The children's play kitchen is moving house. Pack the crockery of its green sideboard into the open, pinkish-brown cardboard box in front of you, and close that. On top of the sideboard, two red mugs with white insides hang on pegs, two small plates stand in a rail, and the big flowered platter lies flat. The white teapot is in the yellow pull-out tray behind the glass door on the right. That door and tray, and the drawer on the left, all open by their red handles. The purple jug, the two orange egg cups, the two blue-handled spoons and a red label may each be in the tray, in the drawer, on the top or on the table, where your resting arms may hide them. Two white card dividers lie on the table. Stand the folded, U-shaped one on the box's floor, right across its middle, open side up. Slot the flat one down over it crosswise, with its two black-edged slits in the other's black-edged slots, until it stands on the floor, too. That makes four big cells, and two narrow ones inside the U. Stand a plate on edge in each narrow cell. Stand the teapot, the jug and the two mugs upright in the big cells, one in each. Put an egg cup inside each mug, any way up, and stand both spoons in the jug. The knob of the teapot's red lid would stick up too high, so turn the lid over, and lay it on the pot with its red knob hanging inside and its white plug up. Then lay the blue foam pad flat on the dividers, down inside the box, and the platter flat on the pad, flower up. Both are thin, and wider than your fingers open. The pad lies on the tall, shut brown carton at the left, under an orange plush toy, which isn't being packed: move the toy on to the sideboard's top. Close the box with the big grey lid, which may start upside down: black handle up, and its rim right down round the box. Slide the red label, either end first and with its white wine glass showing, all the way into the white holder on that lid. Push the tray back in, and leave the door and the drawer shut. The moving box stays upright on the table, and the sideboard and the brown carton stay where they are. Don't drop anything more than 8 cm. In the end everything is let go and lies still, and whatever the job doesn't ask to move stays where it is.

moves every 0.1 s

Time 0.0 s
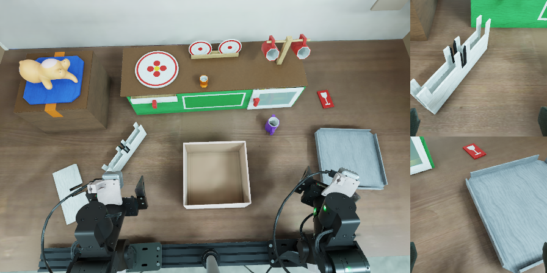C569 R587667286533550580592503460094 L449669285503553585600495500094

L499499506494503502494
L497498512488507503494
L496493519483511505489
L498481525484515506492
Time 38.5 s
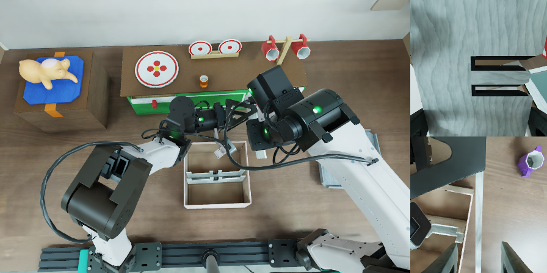C569 R538640305497597525598499518030 L536644323598501519494597525077

R500509502
R500510501
R500510501
R500509501
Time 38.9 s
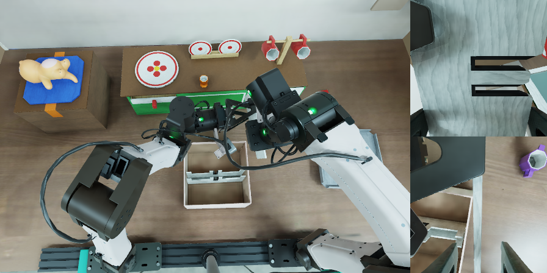C569 R538643306497597525598499517030 L536644323598501519494597525077

R500505501
R500503500
hold
hold
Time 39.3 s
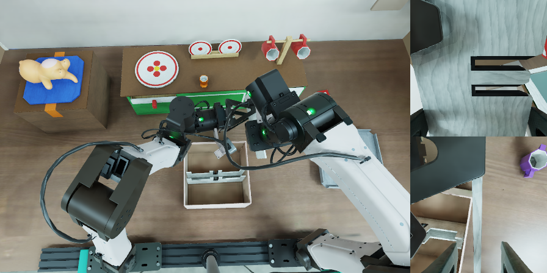C569 R538644306497597525598499517030 L536644323598501519494597525077

R500502501500500500470
R500502501500500500470
R500501500500500500491
hold
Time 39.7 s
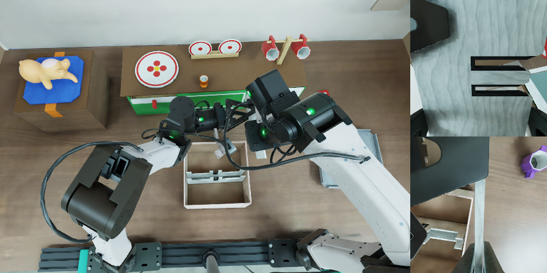C569 R537644306496597525598499518004 L536644323598501519494597525077

hold
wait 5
L500499500500500500516
L500499500500500500516
L500499499500500500509
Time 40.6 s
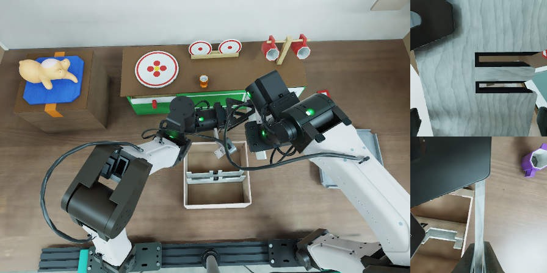C569 R537645306496597524598499518004 L536644323598501519494597525092

hold
hold
hold
L485501498
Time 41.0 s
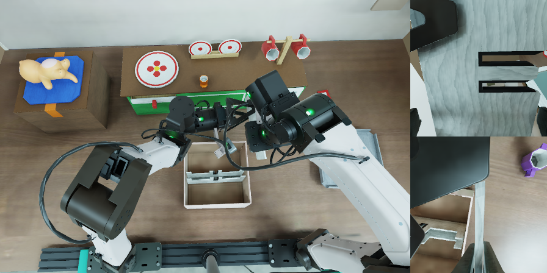C569 R537645306496597524598499518004 L536643323598500519495596526092

L470500496499499500500
L465501494
L467503492493495498500
L473507490486491497500
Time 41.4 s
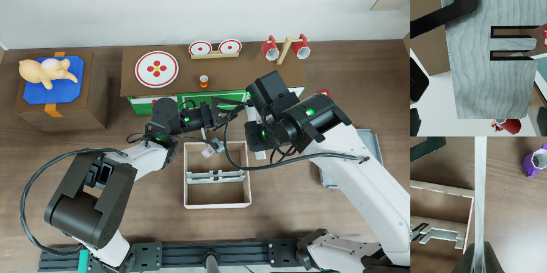C569 R537645306496597524598500518004 L527640322597499523495597524092

L479511489479488496500
L481509494478485495500
L480508497477483494500
L478509498476482494500
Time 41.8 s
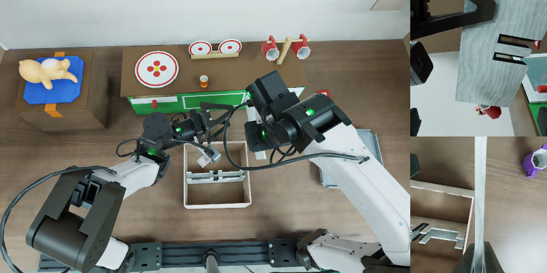C569 R537645306496597524598500518004 L521641319594500535498600505092

R491497491498497499497 L477509497476482494500
R482496481495493498497 L475510497476482494500
R474493473494491498497 L476511496477482495500
R469492471494490499497 L476512496478483495500
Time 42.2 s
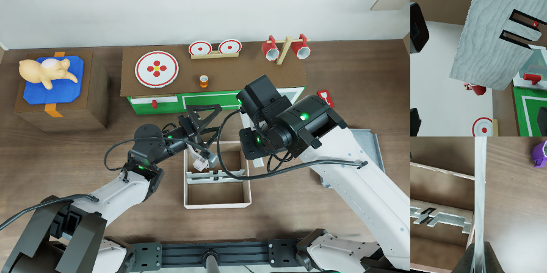C569 R533642299497598519597499524004 L514640317586504550505598483092

R472494475494493499497 L479512497482486496500
R471496474493493499497 L478513497483486496500
R470497470492492499497 L477515496482486497500
R471499472492492499497 L478513496483487497500
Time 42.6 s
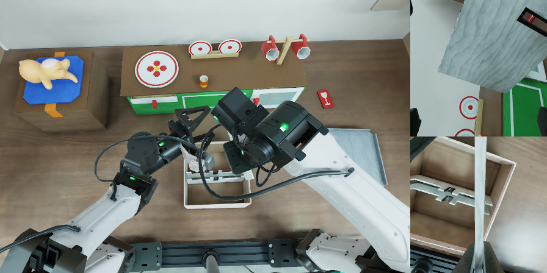C569 R524640290497599513594498533004 L508640315580510559512594469092

R473509474490490499497 L475511495483485496500
R475520475488488498497 L470513494480484495500
R481534481489490497497 L466513492479482495500
R488543487491493496497 L466511492479481494500
